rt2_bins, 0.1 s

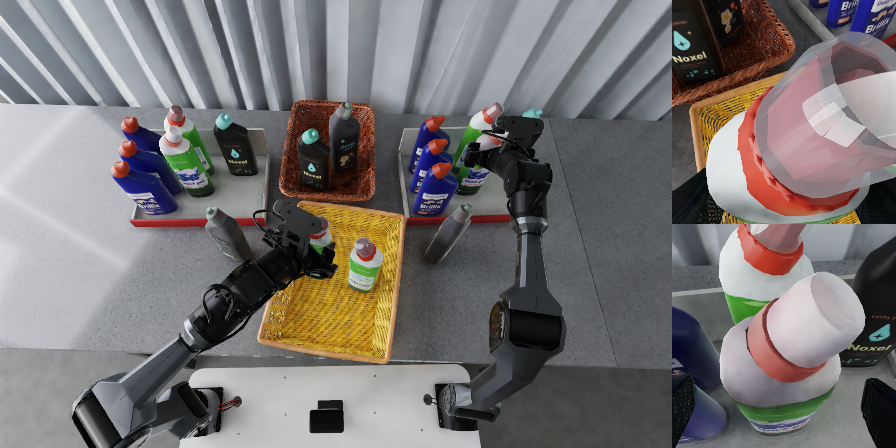R 517 -381 217, 75 -9 -66, -14 -99 -2, 91. L 291 22 247, 63 -36 -68, -51 -86 -2, 65. Camera -4 -8 926, 44 -1 -90, -2 -100 1

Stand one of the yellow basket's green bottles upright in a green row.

0 128 128 128 128 128 128 22 128 128 128 129 128 128 193
